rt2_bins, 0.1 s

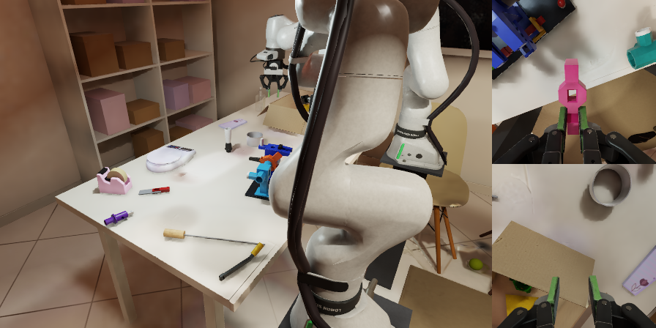R 610 -377 214, 0 0 -100, 89 46 0, 34. L 237 -52 173, 2 1 -100, -37 -93 -2, 13. Camera -104 936 642, 49 -73 -48, -83 -55 -1

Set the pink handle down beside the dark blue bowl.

0 128 128 128 128 128 128 157 128 125 118 128 128 127 255
